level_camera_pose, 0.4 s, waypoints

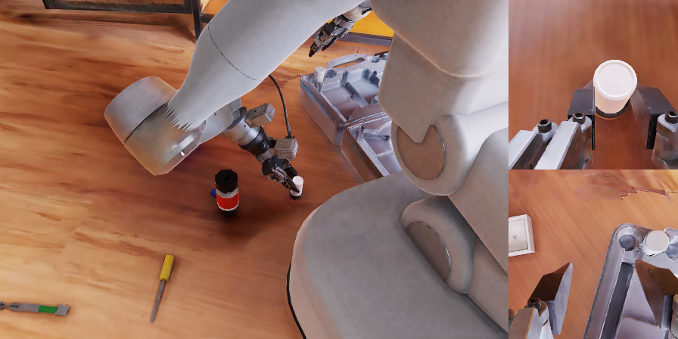R 173 639 986, -35 89 29, 73 6 68, 51. L 108 808 655, 62 77 -15, -26 2 -97, 25. Camera 867, 0 75 66, 100 0 0
R543660496465589529573506568051 L527702414562577485474502403025

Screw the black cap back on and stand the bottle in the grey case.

R541661495459590514575524561050 L527695420554584495464517408000
